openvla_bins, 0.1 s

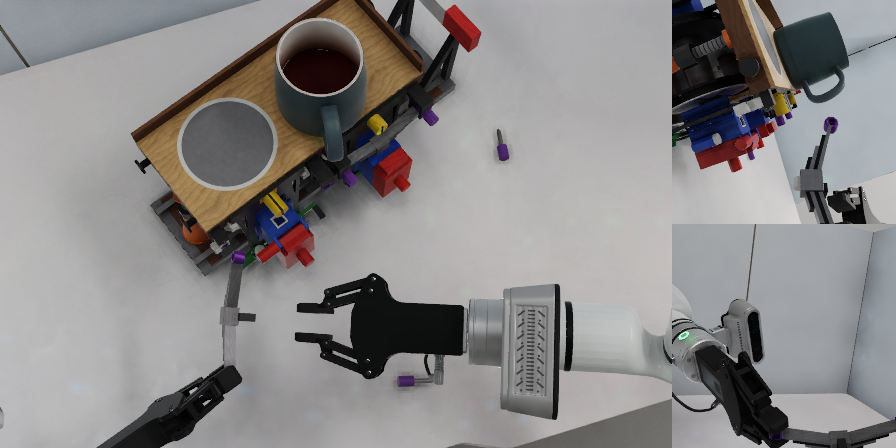R -23 87 772, -98 -3 19, 6 -99 14, 19. L -95 133 758, 78 -53 33, 34 -9 -94, 11. Camera 922, 0 -30 -96

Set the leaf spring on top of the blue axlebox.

128 128 128 128 128 128 75 128 129 129 128 128 128 0
